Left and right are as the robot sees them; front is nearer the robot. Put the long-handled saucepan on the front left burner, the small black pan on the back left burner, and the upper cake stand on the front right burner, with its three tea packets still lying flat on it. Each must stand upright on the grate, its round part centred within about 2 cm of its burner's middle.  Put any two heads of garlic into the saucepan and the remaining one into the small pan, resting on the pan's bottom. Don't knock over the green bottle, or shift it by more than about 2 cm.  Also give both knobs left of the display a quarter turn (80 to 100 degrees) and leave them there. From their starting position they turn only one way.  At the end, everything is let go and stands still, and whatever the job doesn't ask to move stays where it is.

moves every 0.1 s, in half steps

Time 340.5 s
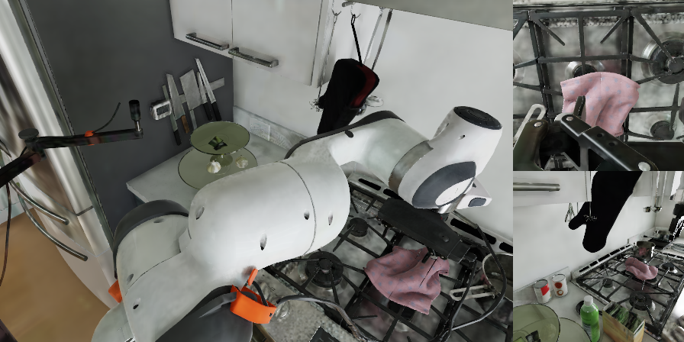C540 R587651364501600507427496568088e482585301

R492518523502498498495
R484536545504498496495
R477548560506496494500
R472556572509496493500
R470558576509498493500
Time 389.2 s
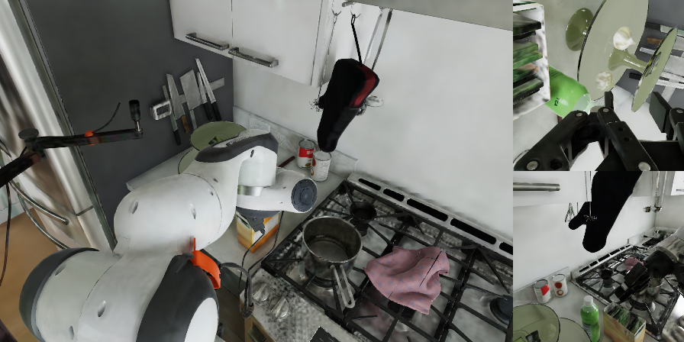C540 R498662443466549580454417531040e468587296

R462514571511526543500
R471514566509524537500
R479516559506520529500
R490516545503516518500
R495518540501514514500
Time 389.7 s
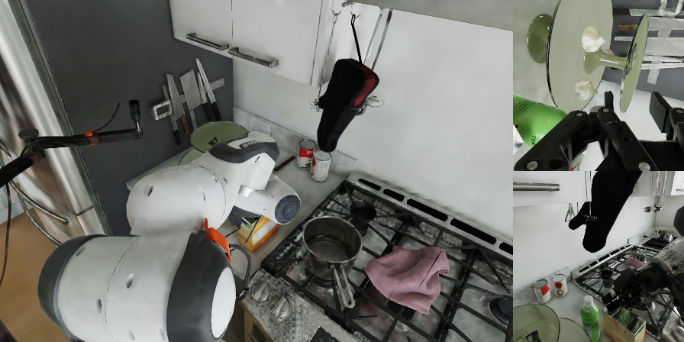C540 R491662451466536587476407529040e472586301

R495516536501512514500
R495518534501512512500
R494518530501512512500
R494520530501512510500
R494520528499510510500
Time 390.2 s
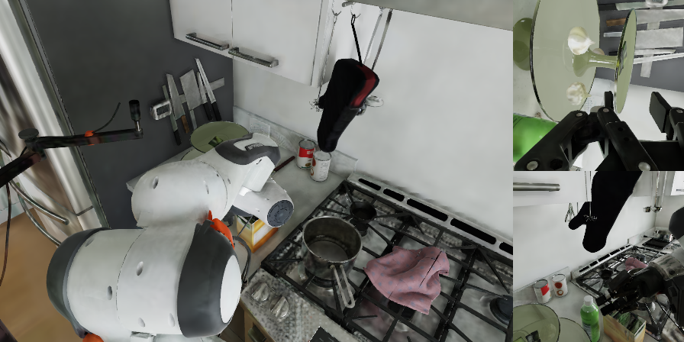C540 R488661455467530590486405526040e473585304

R496522528499510510500
R498522524497508508500
R502522520498508504500
R505520514496506502500
R505520512496506502500
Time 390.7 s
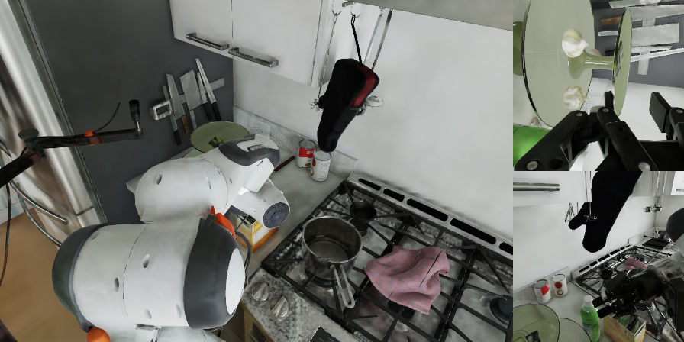C540 R487661457468527591490404526040e474585305

R505520510496506500500
R505520510496506500500
R503518510
R503514508
R506506506
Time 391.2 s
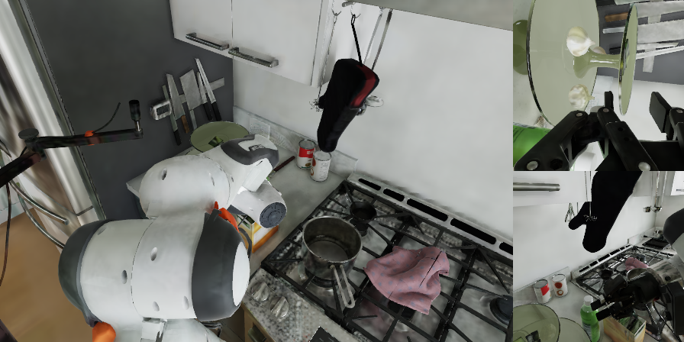C540 R487664458470529591491404528040e475585307

R506502502
R504498500
R502496498
R500496496
R500496496
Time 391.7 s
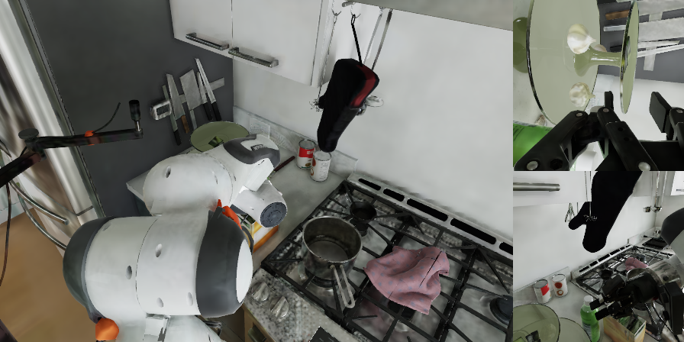C540 R488664459470529591491404528040e476585309

R498498496
R498498496
R498498496
R500498496
R500498496
R492508523
R484518551
R481522563502498502500
R476534582
R476542596
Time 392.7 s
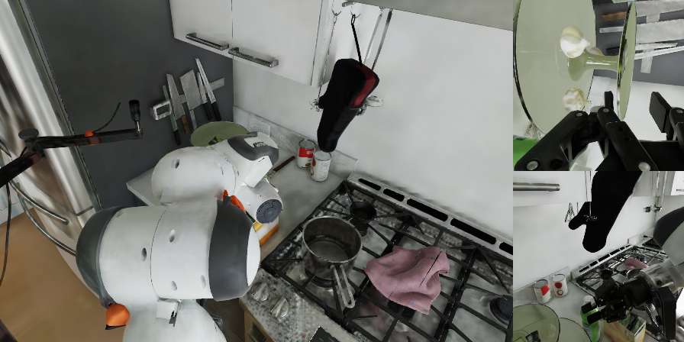C540 R485665465470527591491404526040e479585314

R484538583
R484536583
R484530577
R485524569
R485522561
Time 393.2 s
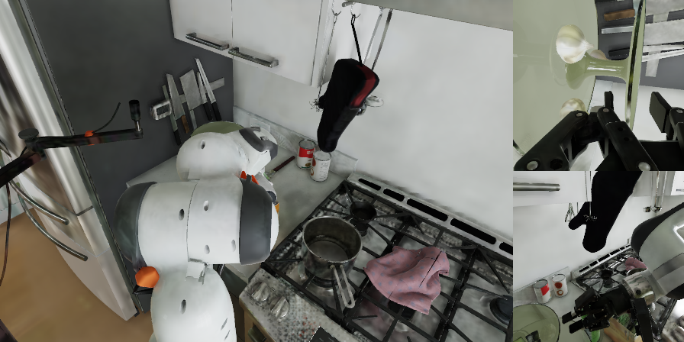C540 R482669477469527591491404526040e485587327

R488520555
R490518547
R491516541
R491514537
R494512532
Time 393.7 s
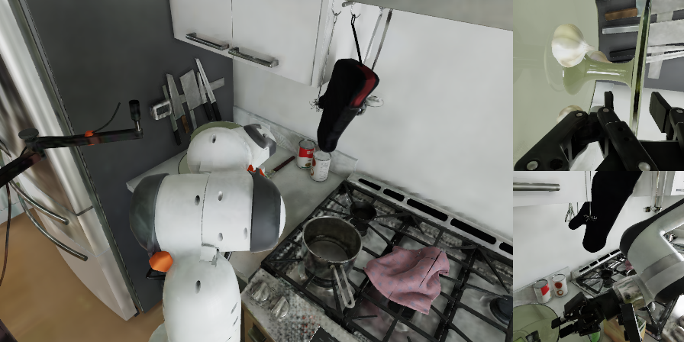C540 R480671482469528591491404526040e487588333

R494510530
R494510530
R494510530
R494510524
R496510520
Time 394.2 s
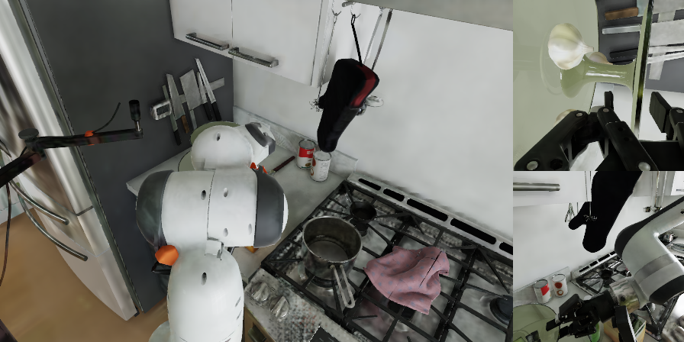C540 R479672485469528591491404526040e488589335

R497508516
R499506512
R497506512500502502460
R497506510500502500460
R499506510500500500464
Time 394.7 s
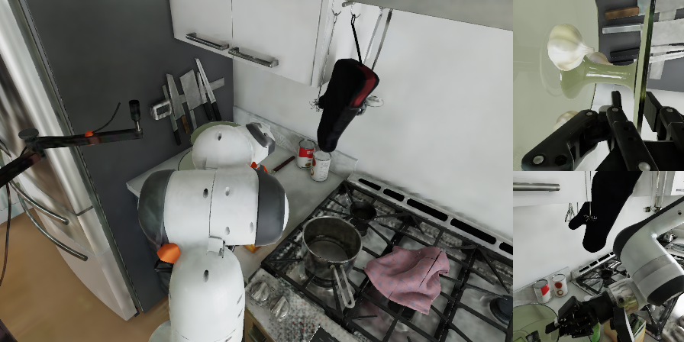C540 R479673486470528591491404526026e489590336

R501504508500500500474
R504502504500500500484
R504506500498500500493
R502504500500500500493
R502504500500500500493
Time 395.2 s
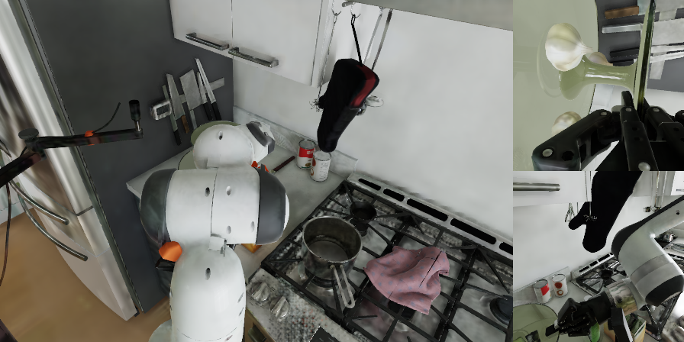C540 R479672487470528591491404526007e489590337

R502504500
R502504498
R502504498
R502504498
R502504498
R502504498
R502504498
R502504498
R502504498
R502504498
R502504498
R502504498
R500504498
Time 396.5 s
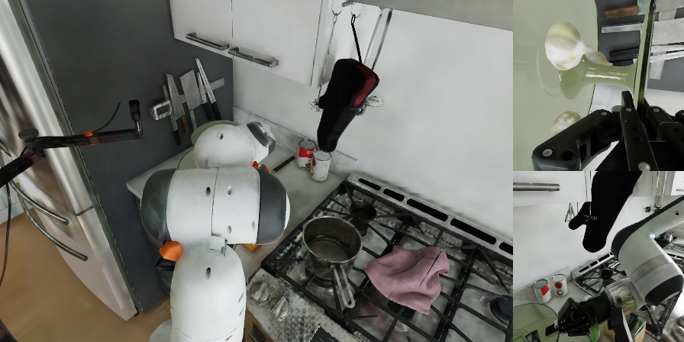C540 R479673487470527591491404526007e489590337

R500504498
R500504498
R500504498
R500504498
R500492500502500502493
R500478502
R498446502
R498412502
R498374502
R496340502
R492342503510500503493
R486354505514500505493
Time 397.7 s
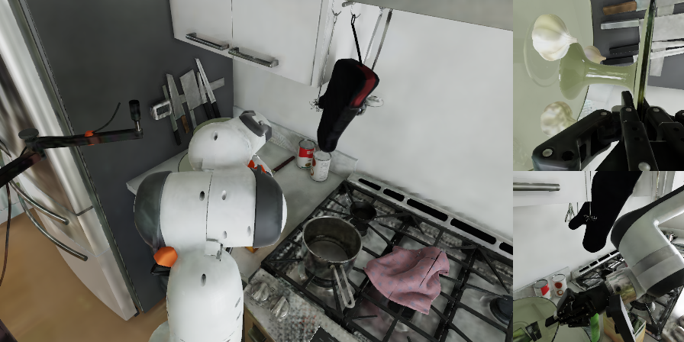C540 R481666487471531590490405529007e488589335

R482380503514498505493
R482402503510498505493
R484412503510498505493
R484412503510498505493
R484416503510498505493
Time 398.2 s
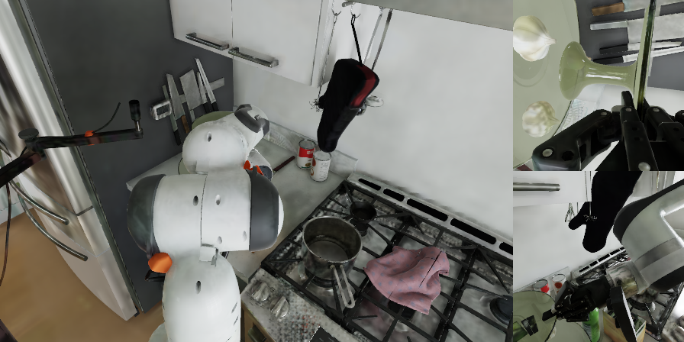C540 R480659487470529591490404527007e486588332

R488430503508500505493
R492456501506500504493
R496486500
R500508502
R502518502
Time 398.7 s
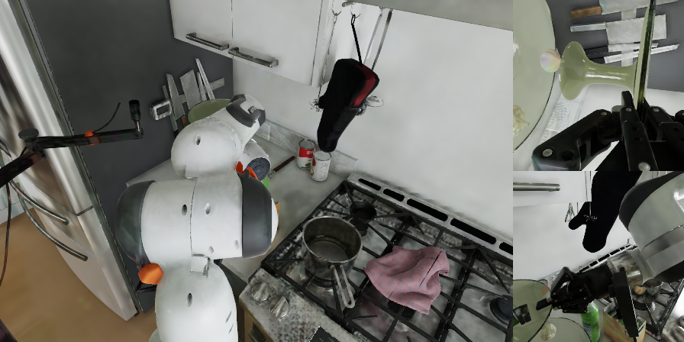C540 R479650487470525592491403524007e484587328

R502518502
R502514504
R502506504
hold
R502494502
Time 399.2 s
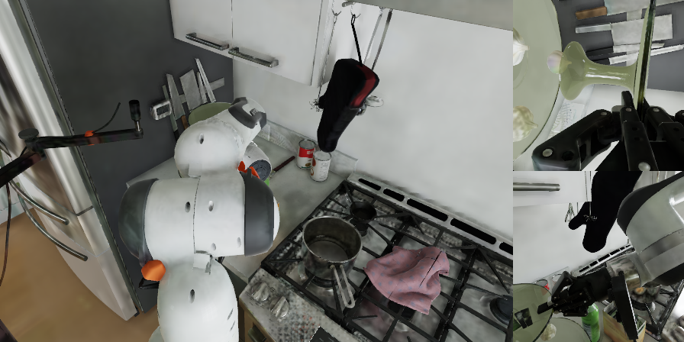C540 R479653487469526591493403525007e485587329

R502494502
R500494502
R498496502
R498496500
R500496500
R500496500
